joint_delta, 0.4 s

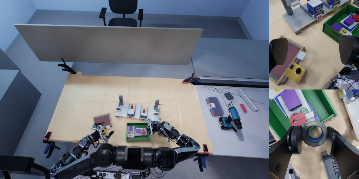R joints 29 47 -53 113 51 8 -58, 273 -107 97, 27 45 -85, 86 -51 0, 38. L joints 50 -65 -13 117 -43 -17 -5, 233 206 163, 70 -63 -34, -66 -75 -1, 89. Camera -143 1 1255, 55 2 -83, 5 -100 1

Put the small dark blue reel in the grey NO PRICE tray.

R409601570399539443621489
